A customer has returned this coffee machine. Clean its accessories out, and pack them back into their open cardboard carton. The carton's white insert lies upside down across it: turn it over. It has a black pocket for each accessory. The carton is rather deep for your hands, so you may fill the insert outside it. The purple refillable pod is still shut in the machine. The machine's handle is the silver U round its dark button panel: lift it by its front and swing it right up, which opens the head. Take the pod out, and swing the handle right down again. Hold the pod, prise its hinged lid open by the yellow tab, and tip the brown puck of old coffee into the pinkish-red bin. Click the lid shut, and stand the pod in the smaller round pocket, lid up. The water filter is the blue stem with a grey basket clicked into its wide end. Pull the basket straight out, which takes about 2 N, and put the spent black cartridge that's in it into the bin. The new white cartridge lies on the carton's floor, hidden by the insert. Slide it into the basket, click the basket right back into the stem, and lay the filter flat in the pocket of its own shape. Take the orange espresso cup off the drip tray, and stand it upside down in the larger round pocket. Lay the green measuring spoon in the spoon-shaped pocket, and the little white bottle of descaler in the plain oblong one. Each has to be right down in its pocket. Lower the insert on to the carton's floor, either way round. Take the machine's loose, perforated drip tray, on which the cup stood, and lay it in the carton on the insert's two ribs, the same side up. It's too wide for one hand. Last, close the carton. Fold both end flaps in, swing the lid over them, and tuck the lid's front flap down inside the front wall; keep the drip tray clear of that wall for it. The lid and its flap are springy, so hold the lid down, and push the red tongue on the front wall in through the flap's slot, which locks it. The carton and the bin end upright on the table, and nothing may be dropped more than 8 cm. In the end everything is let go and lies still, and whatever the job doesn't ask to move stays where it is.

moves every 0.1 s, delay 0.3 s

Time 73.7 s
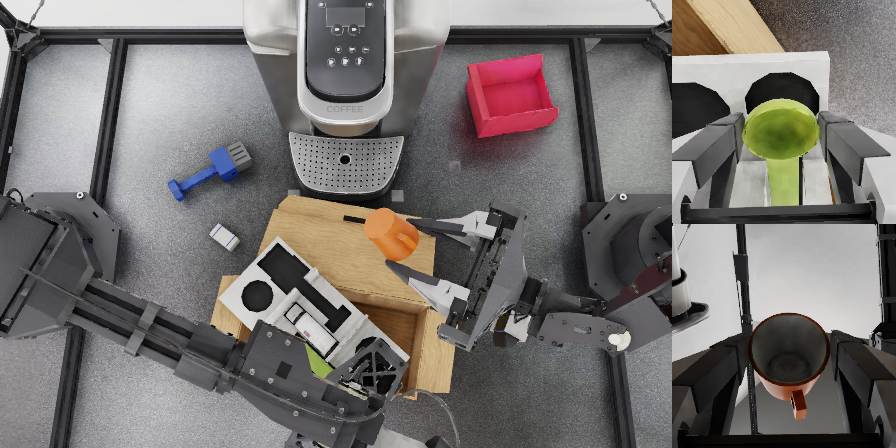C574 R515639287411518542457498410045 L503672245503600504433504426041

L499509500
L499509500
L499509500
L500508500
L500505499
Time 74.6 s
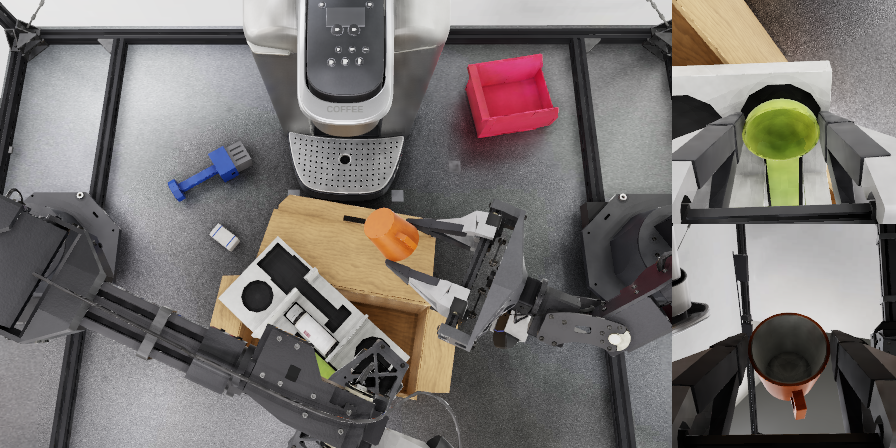C574 R515639287411518542457498410045 L503675245501600504433504426041

hold
L500500500500500500514
L500500500500500500510
L500500500500500500506
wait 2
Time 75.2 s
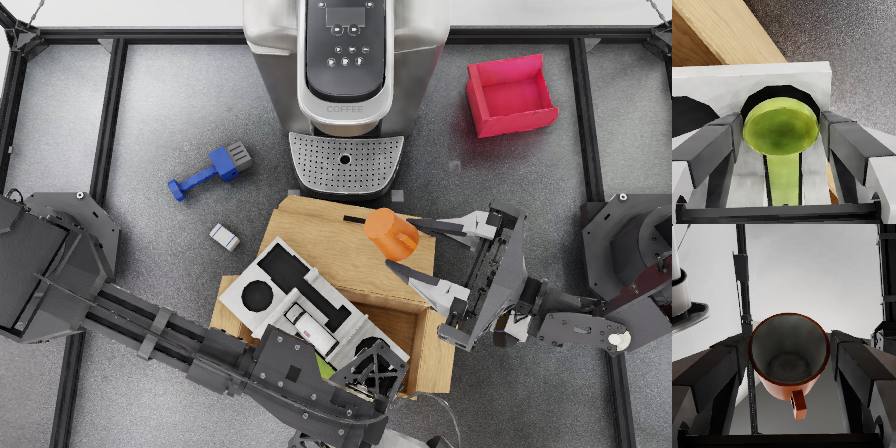C574 R515639287411518542457498410045 L503675245501600504433504426051

hold
L500490500
L500481500
L497466503499500500500
L494455505497501500500
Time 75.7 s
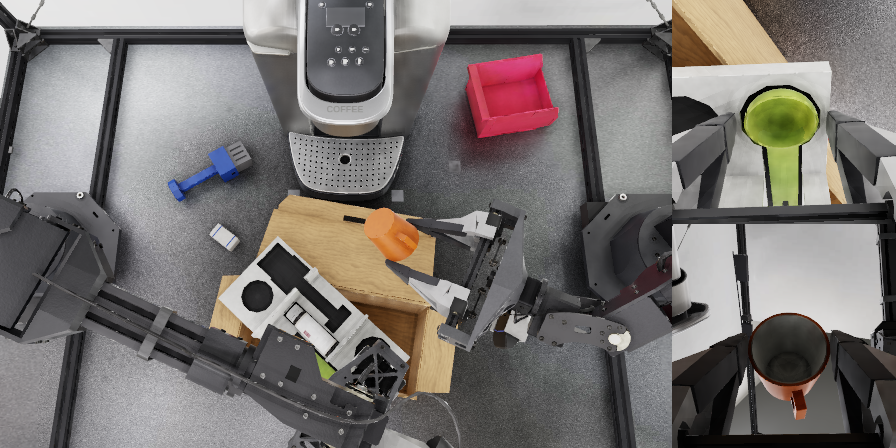C574 R515639287411518542457498410045 L503675245501600504433504426051

L486456513491501498511
L479460521486501496511
L478471524487500497507
L478474528485498495500
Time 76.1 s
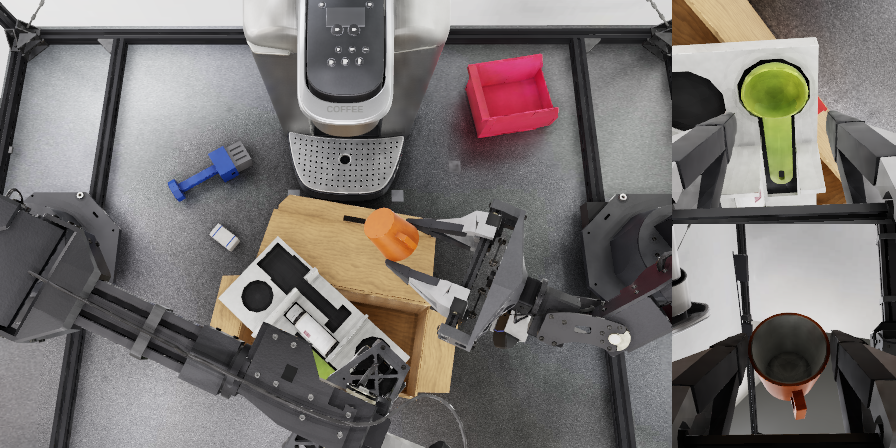C574 R515639287411518542457498410045 L500665245499600501431500428055

L475474530483497493500
L479471533482495489500
L484471535483493488500
L487473533485491487500
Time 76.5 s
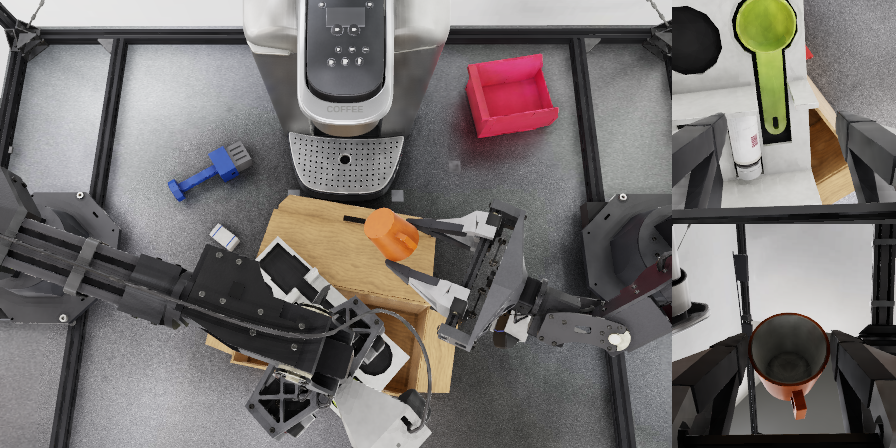C574 R515639287411518542457498410045 L493656254505598482431490429062

L489474531486491486500
L492475530487490485500
L495476531489490485500
L497478531490489484500
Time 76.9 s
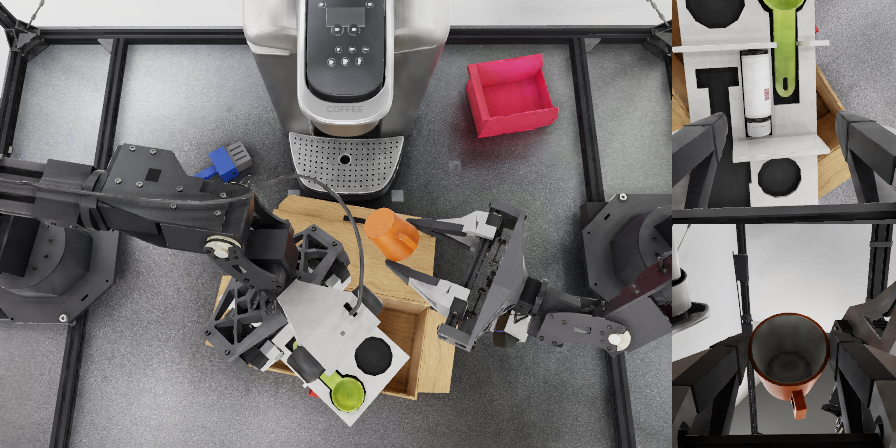C574 R515639287411518542457498410045 L489645266523591466435488425062

L499478530491489484500
L502479530492489484500
L505479530493489484500
L511479530493488483500
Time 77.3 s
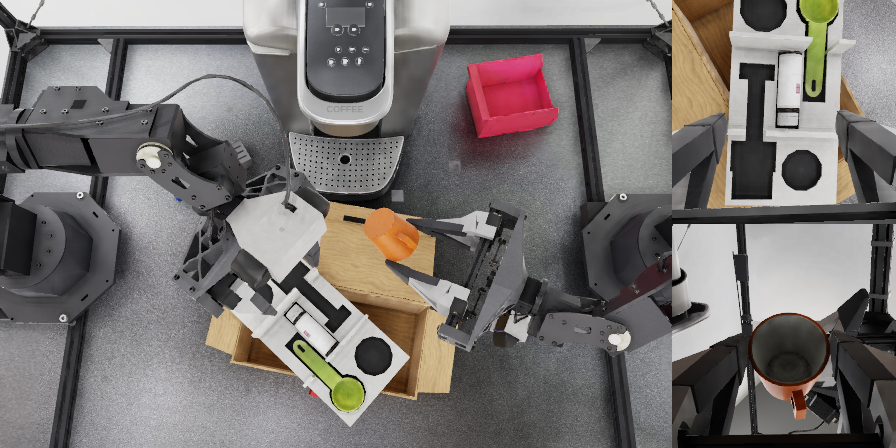C574 R515639287411518542457498410045 L489636276545579460442492419062

L516480530493488483500
L521486523494491487500
L521493516495493491500
L519500509496495494500
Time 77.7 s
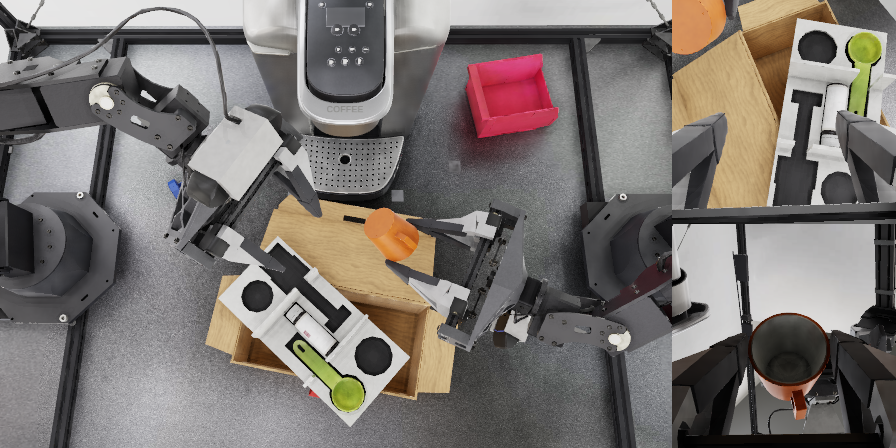C574 R515639287411518542457498410045 L493627287567564462451498413062

L517502507497497495500
L514503506497497497500
L511505505497498499500
L510507503497498500500
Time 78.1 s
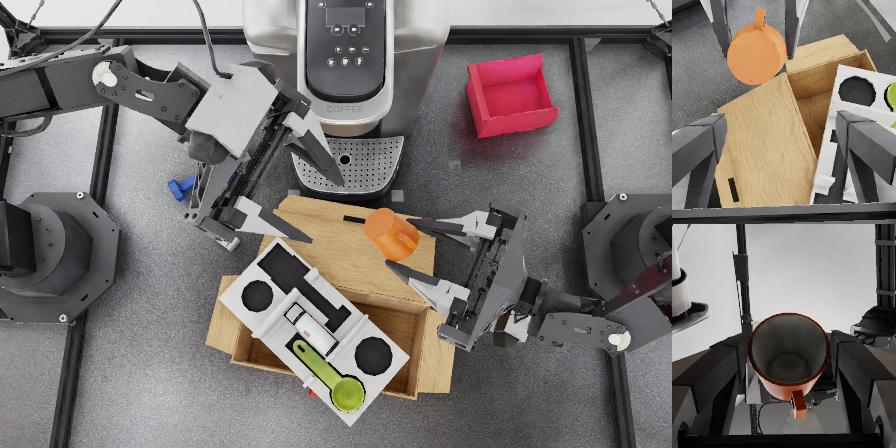C574 R515639287411518542457498410045 L499624291576555464456501410062

L511507501497499500500
L511506500
L511506499498500499500
L509504500
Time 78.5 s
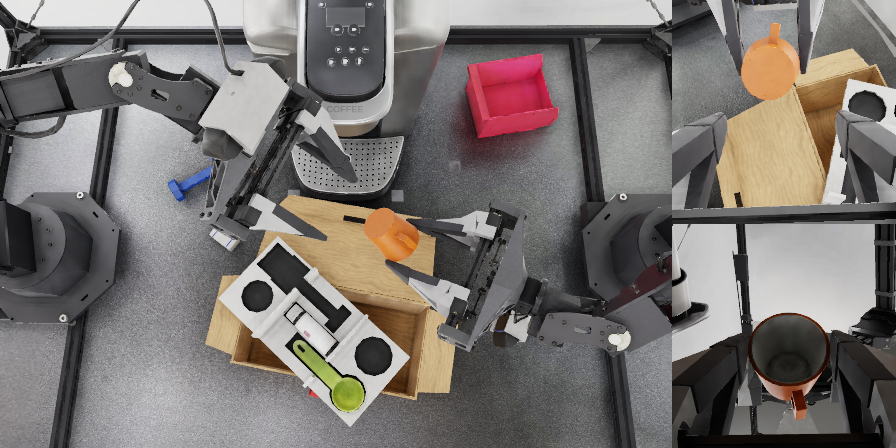C574 R515639287411518542457498410045 L502625292577553464458500409062

L506503499
L504503499
L503502499
L503502498
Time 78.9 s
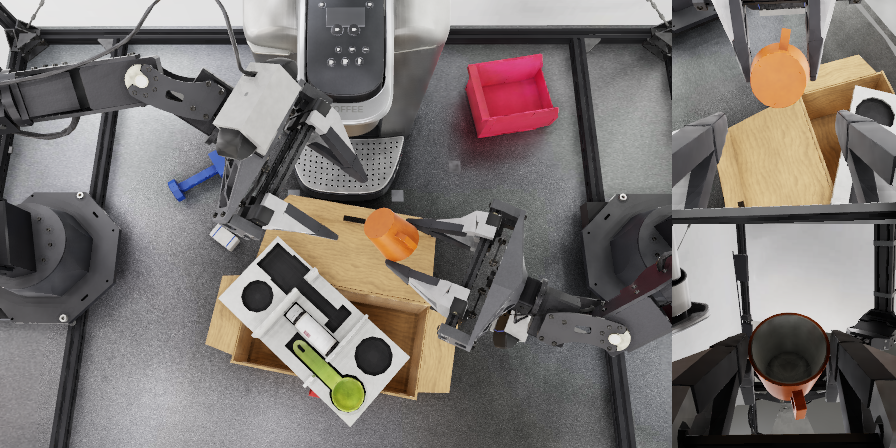C574 R515639287411518542457498410045 L504626292578552464458500409062

L503502499
L502501499
hold
hold
hold
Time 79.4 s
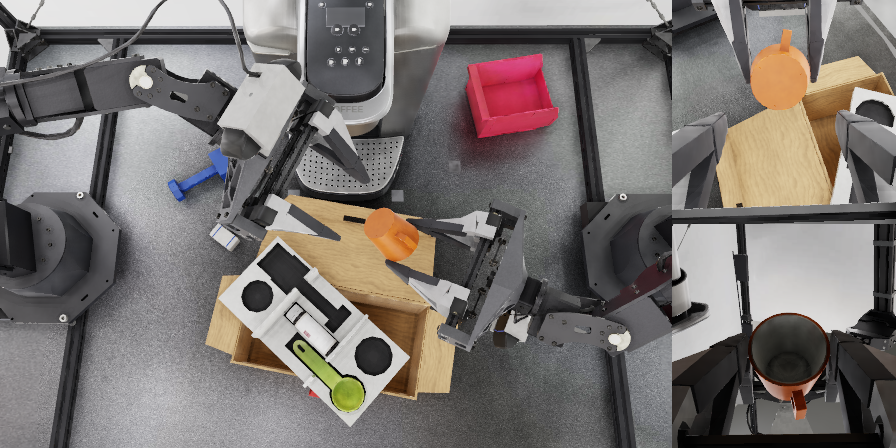C574 R515639287411518542457498410045 L504626292578551464458499409062

L508504496
L513505494500500501500
L512506493
L511505494
L509505496
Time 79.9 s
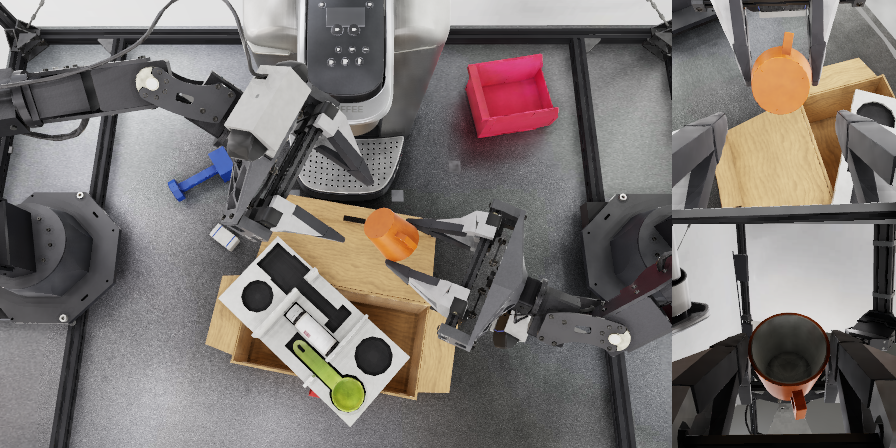C574 R515639287411518542457498410045 L507627291577552463458499409062

L508505497
L506503498
L506503498
L507502497
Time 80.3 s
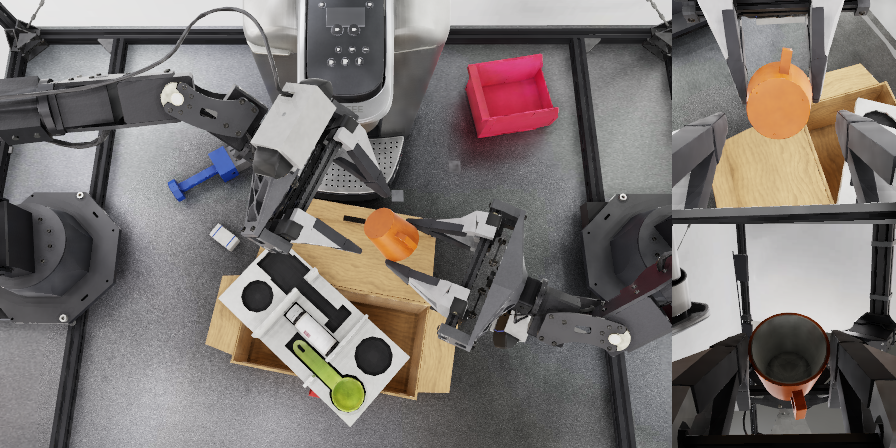C574 R515639287411518542457498410045 L510630289577552463457499409062

L507501496
L506501497
L503500499
hold
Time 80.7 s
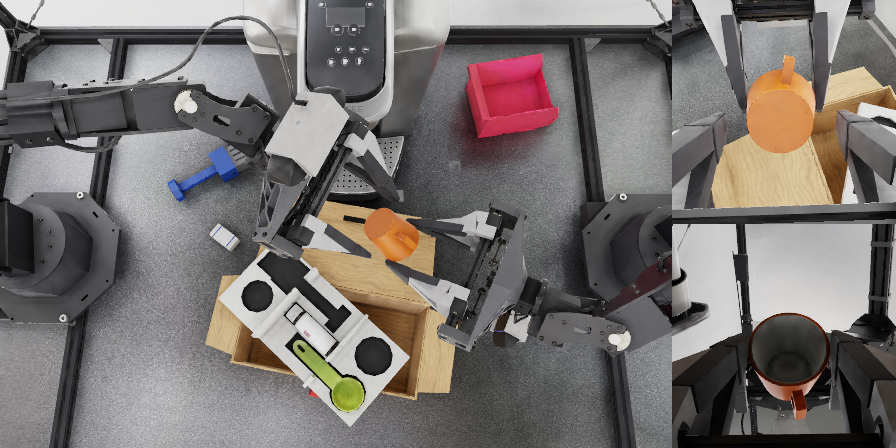C574 R515639287411518542457498410045 L513631288577552463458499409062

hold
hold
hold
hold
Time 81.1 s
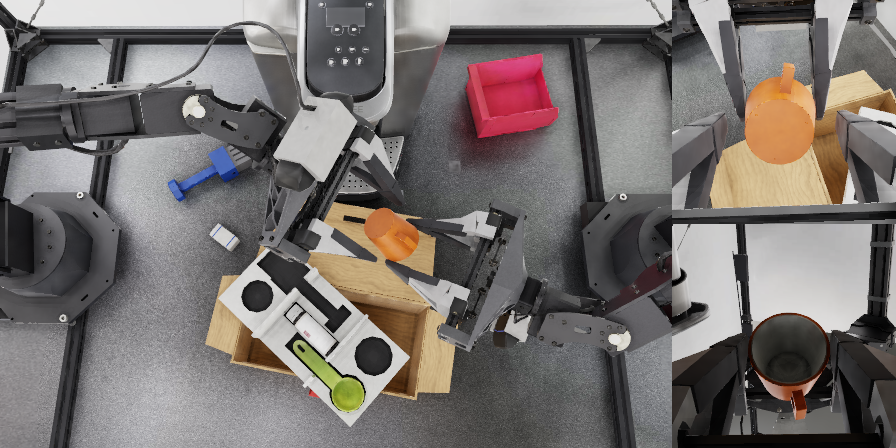C574 R515639287411518542457498410045 L513631287577552463458499409062

L500499500499499500466
L500499500500500500466
L499499500500500500479
L499499500500500500489
L500500500500500500489
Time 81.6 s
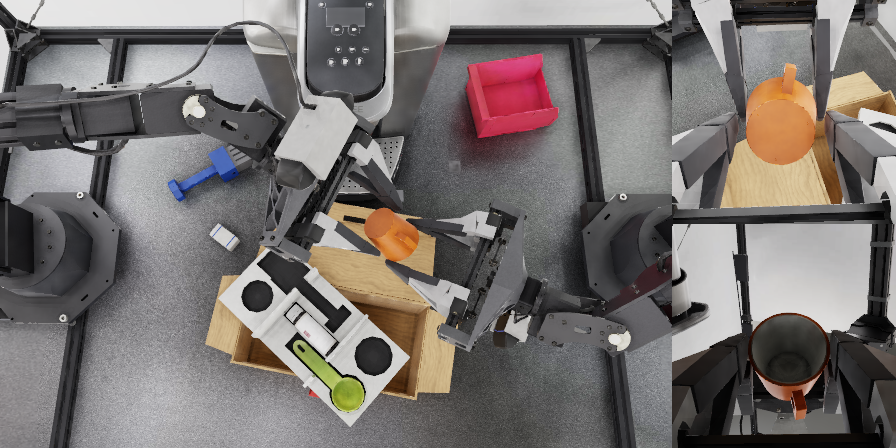C574 R515639287411518542457498410045 L514631288577552464458498409040

L500500500500500500489
L499500499
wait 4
R500500500500500500522
R500499500500501500522
R501500500500500500515
hold
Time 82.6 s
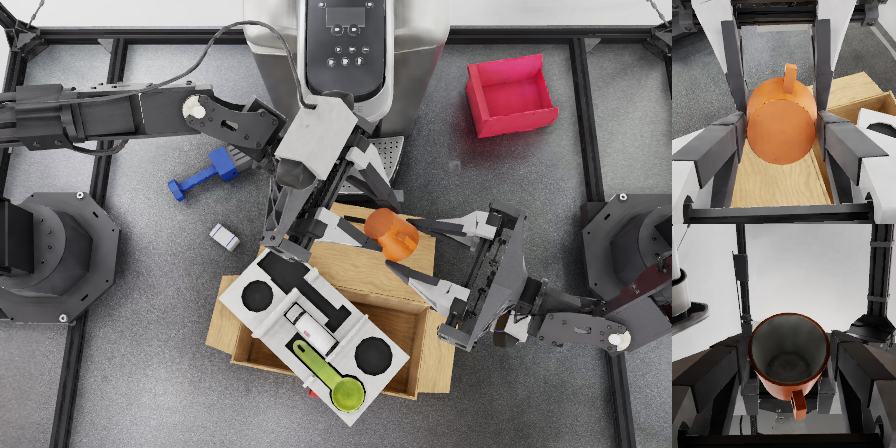C574 R515639287411518542457498410051 L513631288577552464458498409039

hold
hold
hold
hold
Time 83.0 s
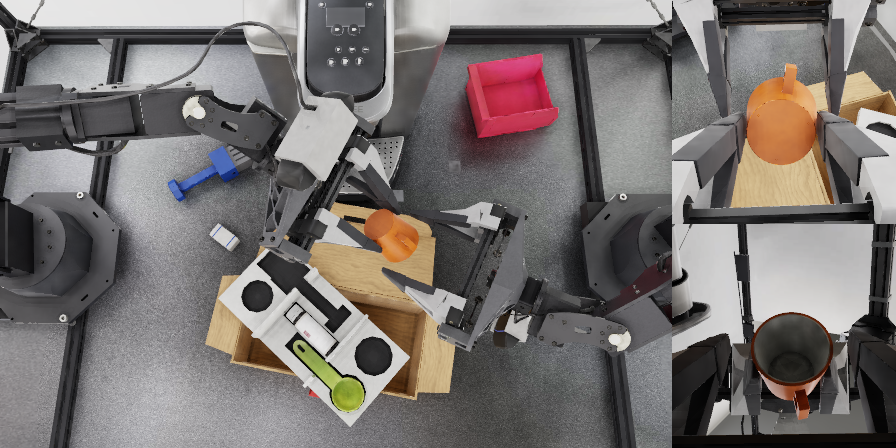C574 R515639287411518542457497410066 L513631287577552464458498409039

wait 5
R509499495
R517498491
R529496488499501500500 L493497502500500501490
R536497487497502500500 L486493504499500502490
R527499491497502499500 L488494505
R519503499491503499500 L494505496499501509490
R514506507485505499500 L500516485499502515490
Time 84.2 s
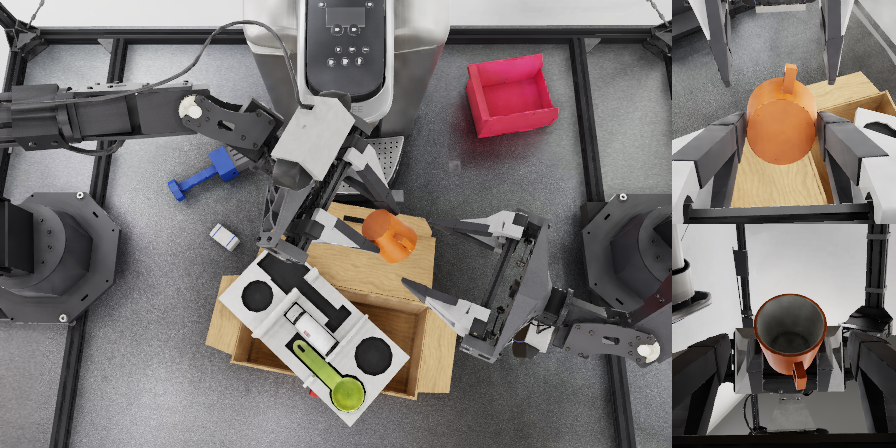C574 R524637283411517542456495410066 L511629287576552463457498410039

R514507509481507499495 L504521475500503519490
R514507507480507499495 L506525469501504520490
R514507505480506499500 L506525468503503521490
R514507505480506500500 L507525469505501521490
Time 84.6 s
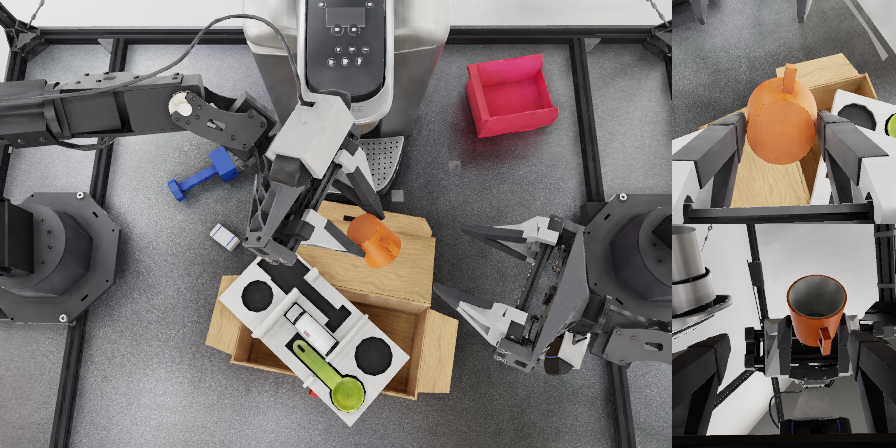C574 R530637283413524543452481414064 L509632283568562461458488410039

R513507505480507500500 L507525470507499520490
R513508505479507499500 L507526471508498519490
R513508505479507499500 L506526472510496517490
R513508505479508499500 L506526473512494516490
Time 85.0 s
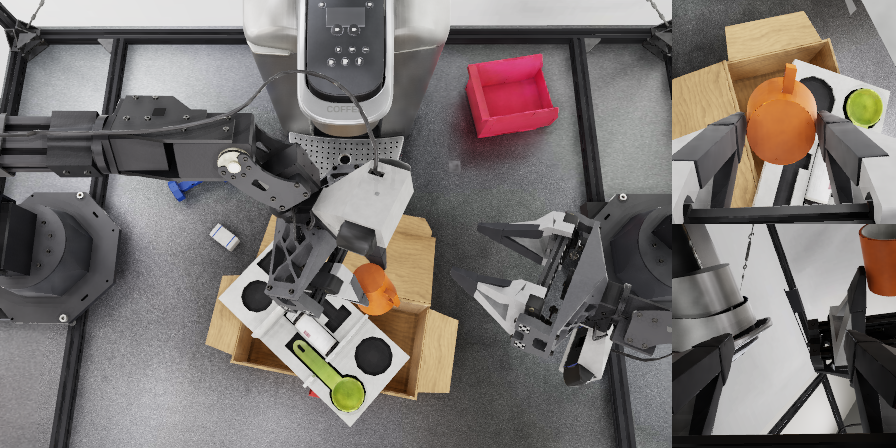C574 R535638285416534543446461425061 L510641272548579462462480410039

R512508505481508499500 L506526476514492514490
R511507505483508499500 L506526479514492513490
R507505505489506499500 L506517488510495507490
R504505504492504499500 L505516494510494505490
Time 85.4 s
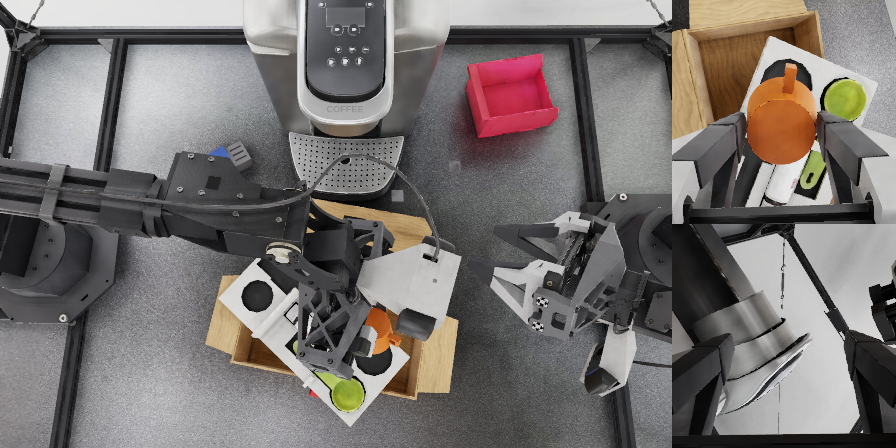C574 R540640286419544539441444442061 L511650262531592476474484405039

R503505504493504499500 L505516497510492505490
R502505504494504499500 L505516497510492505490
R501505502497503499500 L504514496509493504490
R500504501 L504511498508494503490
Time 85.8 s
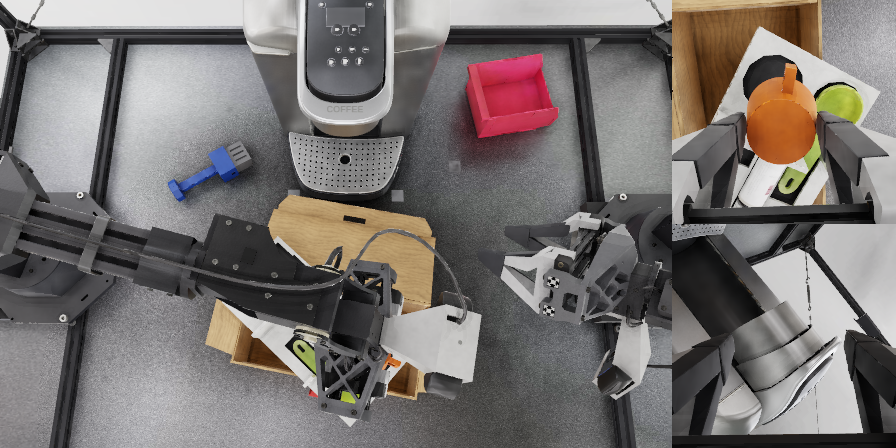C574 R542640287421548537439438451061 L511657258523597490484493402039

R499504501 L504509501507495502490
R499504501 L504509502506496501490
R499504501 L504506502505496500490
R499503501 L504506501505496501490
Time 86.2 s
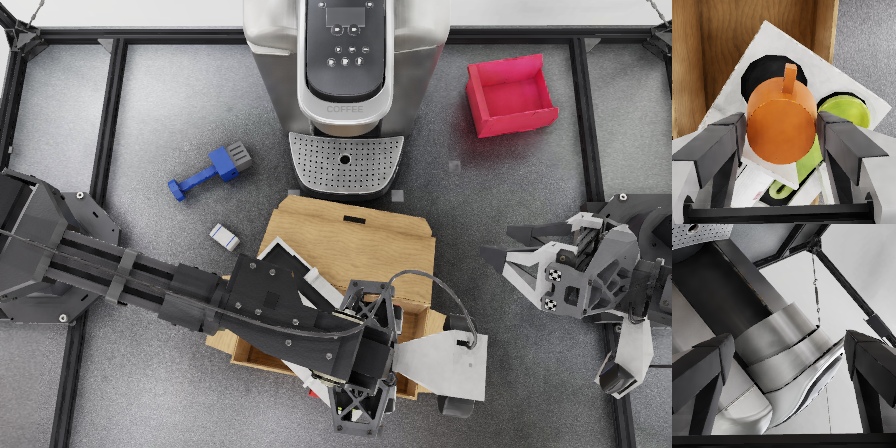C574 R542640287421549537438437453061 L511662256518598500491501400039

R500502501 L503506501506496501490
L503505501505497501490
L503502501503498500490
L504499502
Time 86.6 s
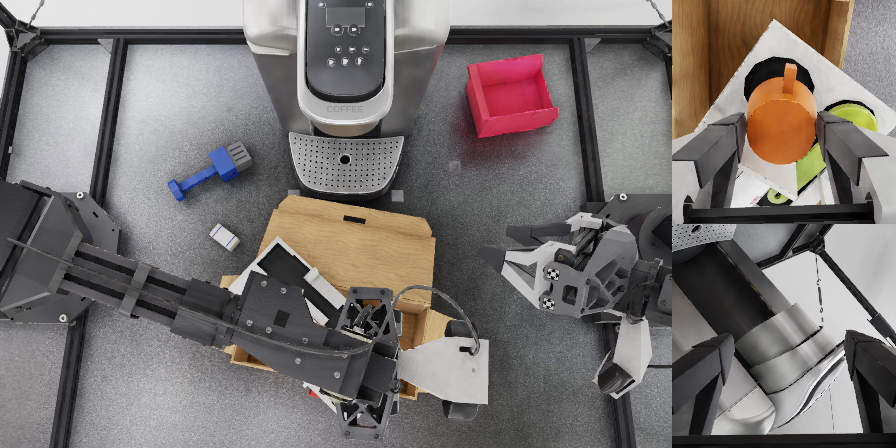C574 R542641287422550538437437454061 L511665256515599506496506400039

L504498502
L504499502
L504499502
L503499501
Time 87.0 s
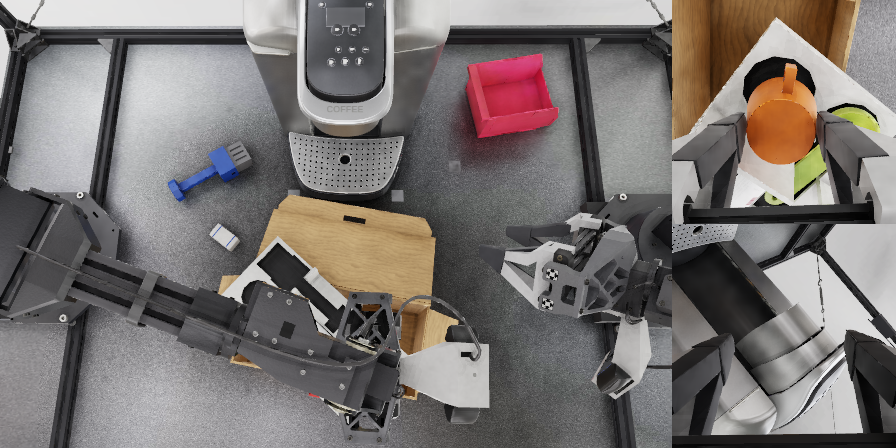C574 R542641287422550538437437454061 L511666256514599508498508400039

L502499501
hold
hold
hold
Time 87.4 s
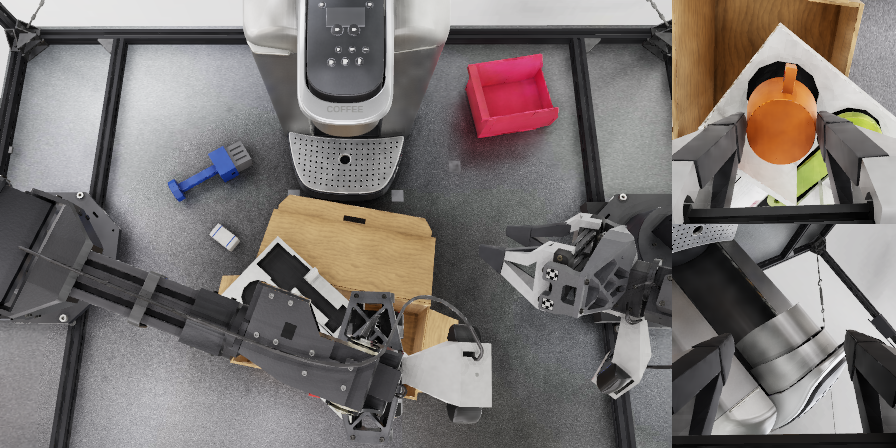C574 R542641287422550538437437454061 L512665257515598509498509400039

L501501500
L502502500
L501502500
hold
L500505500
L501508500501500501490
L500508501
